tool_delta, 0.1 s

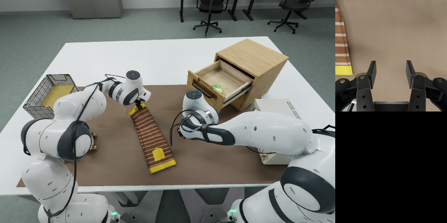R 104 837 506, 0 100 0, 93 0 37, 48. L -218 844 747, -10 97 24, 38 26 -89, 12. Camera 956, -1 77 64, 100 2 0

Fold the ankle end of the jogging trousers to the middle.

R500500500500500500501 L494527440528499496488
